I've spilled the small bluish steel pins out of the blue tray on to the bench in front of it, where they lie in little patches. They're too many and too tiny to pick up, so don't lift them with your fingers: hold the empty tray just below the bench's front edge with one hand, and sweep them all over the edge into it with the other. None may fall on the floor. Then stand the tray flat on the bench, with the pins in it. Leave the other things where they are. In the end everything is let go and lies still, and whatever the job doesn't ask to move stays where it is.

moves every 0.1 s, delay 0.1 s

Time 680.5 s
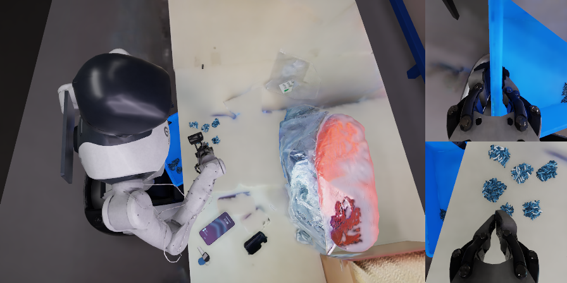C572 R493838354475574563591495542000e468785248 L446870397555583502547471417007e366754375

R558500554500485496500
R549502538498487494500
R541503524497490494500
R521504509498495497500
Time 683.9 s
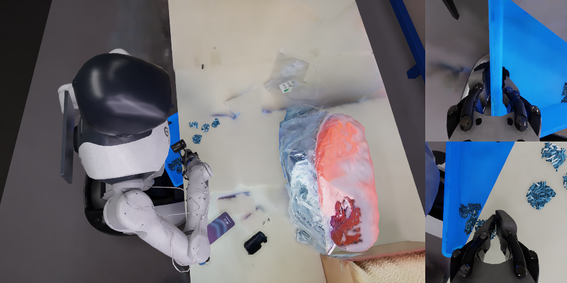C572 R469845343468575558584495553000e485768234 L446870397555583502547471417007e366754375

R480491488
R495482495
R521480513501503500500
R537484524501507499500
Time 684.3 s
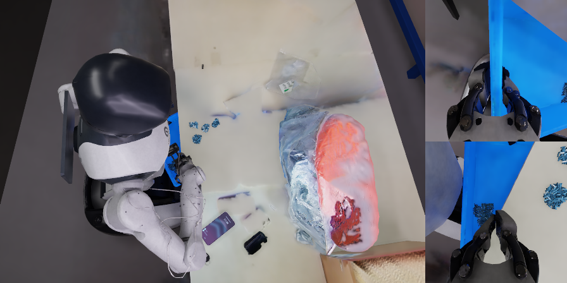C572 R464841340467575557585497553000e482768230 L446870397555583502547471417007e366754375

R547491540501511498500
R550496550501514498500e506518537
R550498554501515498500e503520542
R546498554502516500500
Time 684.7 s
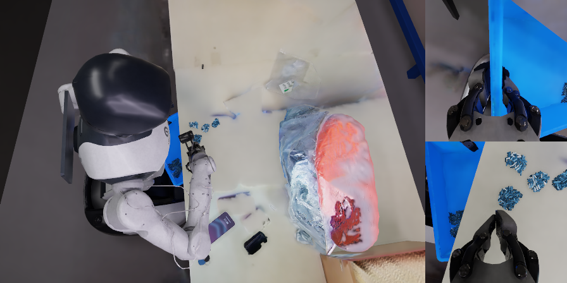C572 R486839358482576563593494535000e486771242 L446870397555583502547471417007e366754375

R535498542502511500500
R524498530501508499500
R512499515500504500500
R503498507
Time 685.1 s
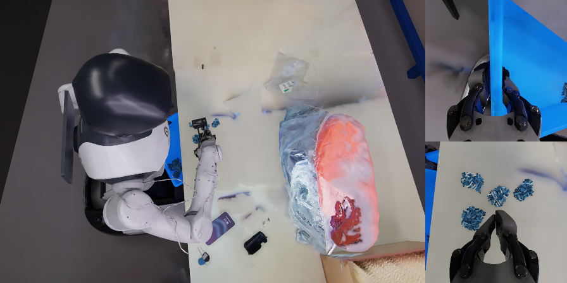C572 R496838370490575565597493523000e487775252 L446870397555583502547471417007e366754375

R501499502
R500497502
R500497502
R500497502
R499498502
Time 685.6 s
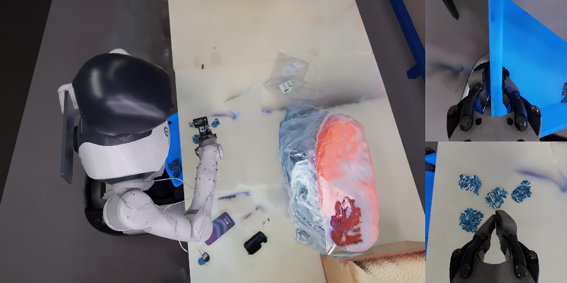C572 R497838370490575565597493523000e488775254 L446870397555583502547471417007e366754375

hold
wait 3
R495509502
R490519503
R488521501
